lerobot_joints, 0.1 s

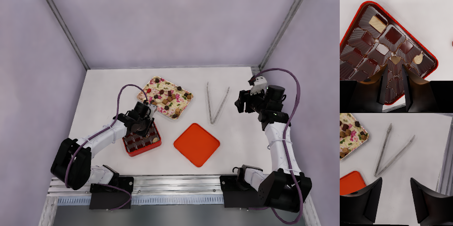R joints -13 63 52 -23 -23 -14, 331 -314 219, 83 23 -51, 26 -97 0, 61. L joints -31 78 46 -30 -3 -3, 250 159 77, 41 -20 -89, -47 -88 -1, 31. Camera -158 17 966, 50 1 -87, -1 -100 -2
{"right_j1.pos": -12.8, "right_j2.pos": 62.5, "right_j3.pos": 51.7, "right_j4.pos": -23.5, "right_j5.pos": -23.5, "right_j6.pos": -14.5, "right_grip.pos": 64, "left_j1.pos": -31.3, "left_j2.pos": 78.3, "left_j3.pos": 46.3, "left_j4.pos": -30.3, "left_j5.pos": -2.5, "left_j6.pos": -2.7, "left_grip.pos": 32}

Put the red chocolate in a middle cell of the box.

{"right_j1.pos": -12.8, "right_j2.pos": 62.5, "right_j3.pos": 51.7, "right_j4.pos": -23.5, "right_j5.pos": -23.5, "right_j6.pos": -14.5, "right_grip.pos": 62, "left_j1.pos": -30.1, "left_j2.pos": 72.2, "left_j3.pos": 49.4, "left_j4.pos": -34.2, "left_j5.pos": -1.8, "left_j6.pos": -1.6, "left_grip.pos": 32}
